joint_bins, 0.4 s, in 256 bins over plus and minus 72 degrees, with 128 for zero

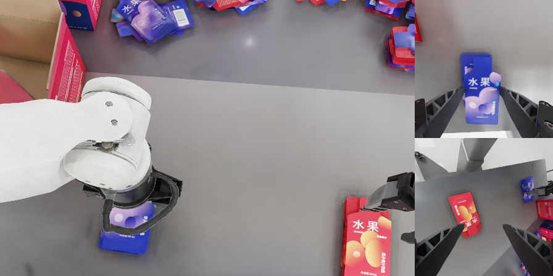R joints 29 1 -43 -126 -10 -36 52, 283 -201 127, 3 47 -88, 33 83 46, 76. L joints 16 -35 5 -120 -155 27 78, 300 157 48, 0 0 -100, -8 -100 0, 65. Camera 98 28 787, 39 3 -92, 9 -100 0

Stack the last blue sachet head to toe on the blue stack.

128 128 128 128 128 128 128 237 130 129 130 132 134 131 122 185
